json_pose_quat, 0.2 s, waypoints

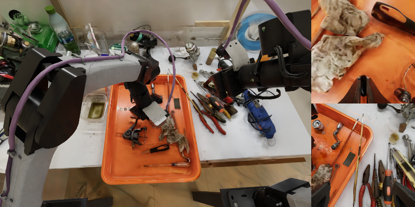R 321 -190 199, 50 35 -80, 49 -87 -7, 69. L 265 -8 25, -45 -33 -83, -60 80 1, 6. Camera 55 13 567, 47 -5 -88, -6 -100 3
{"right": {"position": [0.321, -0.190, 0.199], "rotation": [0.114, -0.919, -0.231, -0.298], "gripper": 0.069}, "left": {"position": [0.265, -0.008, 0.025], "rotation": [0.278, 0.302, -0.907, 0.088], "gripper": 0.006}}

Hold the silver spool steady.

{"right": {"position": [0.321, -0.190, 0.200], "rotation": [0.112, -0.921, -0.226, -0.297], "gripper": 0.068}, "left": {"position": [0.264, -0.009, 0.025], "rotation": [0.280, 0.303, -0.907, 0.089], "gripper": 0.002}}
